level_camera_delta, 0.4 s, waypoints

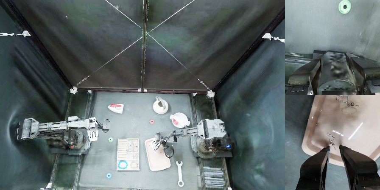R 137 1234 221, -1 100 0, -80 -1 -61, 15. L -300 1120 262, 0 100 0, 20 0 -98, 40. Camera 1251, 2 90 44, 100 -2 0

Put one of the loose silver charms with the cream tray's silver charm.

R502503500500501499501 L500500500500500500501
